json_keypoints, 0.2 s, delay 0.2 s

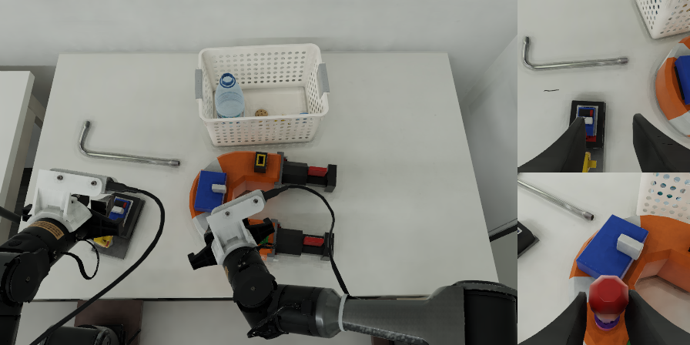R 198 62 151, 69 30 -66, 40 -92 0, 26. L 215 257 228, 66 -12 -75, -18 -98 0, 33. Camera 2 5 856, 39 -1 -92, -1 -100 1
{"right": {"points": [115.4, 25.5, 230.6, 188.6, 83.1, 151.5, 207.1, 41.0, 151.4]}, "left": {"points": [136.2, 271.6, 317.0, 210.2, 231.3, 227.6, 219.6, 283.4, 227.6]}}

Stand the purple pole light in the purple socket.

{"right": {"points": [105.7, 20.1, 239.6, 176.4, 82.9, 160.3, 199.7, 30.0, 160.2]}, "left": {"points": [136.2, 271.6, 317.0, 210.1, 230.8, 227.6, 219.7, 283.8, 227.6]}}
